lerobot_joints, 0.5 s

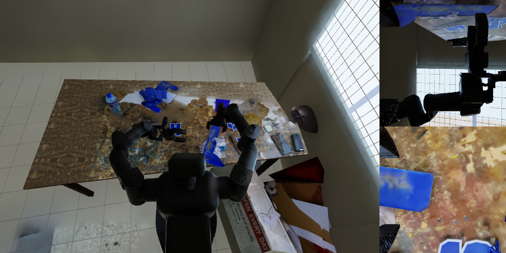R joints -74 -29 78 -43 -143 60 -64, 535 -239 40, 0 0 -100, -23 -97 0, 99. L joints -71 35 -94 -63 123 57 -51, 410 -19 181, -16 -99 0, 0 1 100, 105. Camera -195 14 1384, 50 -3 -87, -3 -100 2
{"right_j1.pos": -73.9, "right_j2.pos": -28.9, "right_j3.pos": 77.8, "right_j4.pos": -43.3, "right_j5.pos": -143.3, "right_j6.pos": 60.3, "right_j7.pos": -64.1, "right_grip.pos": 94, "left_j1.pos": -70.6, "left_j2.pos": 34.8, "left_j3.pos": -94.3, "left_j4.pos": -63.4, "left_j5.pos": 123.5, "left_j6.pos": 56.6, "left_j7.pos": -50.6, "left_grip.pos": 100}

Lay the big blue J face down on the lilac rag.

{"right_j1.pos": -75.1, "right_j2.pos": -31.8, "right_j3.pos": 76.2, "right_j4.pos": -48.8, "right_j5.pos": -149.2, "right_j6.pos": 59.5, "right_j7.pos": -71.3, "right_grip.pos": 93, "left_j1.pos": -70.6, "left_j2.pos": 34.8, "left_j3.pos": -94.3, "left_j4.pos": -63.4, "left_j5.pos": 123.5, "left_j6.pos": 56.6, "left_j7.pos": -50.6, "left_grip.pos": 100}
